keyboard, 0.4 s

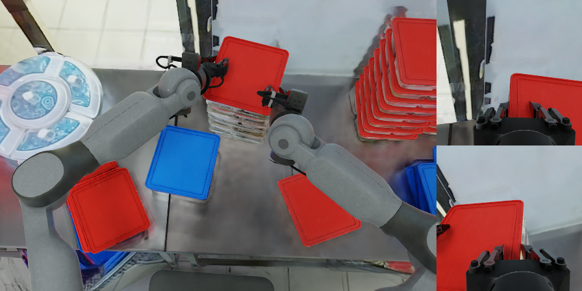R 160 916 586, 0 61 79, 97 18 -14, 31. L 9 918 689, 33 56 76, 94 -17 -29, 36. Camera 1261, 0 91 41, 100 0 0

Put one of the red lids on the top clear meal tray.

R> d9 r3 e1 j1 z51 L> a7 r3 s1 k1 e2 l1 z48
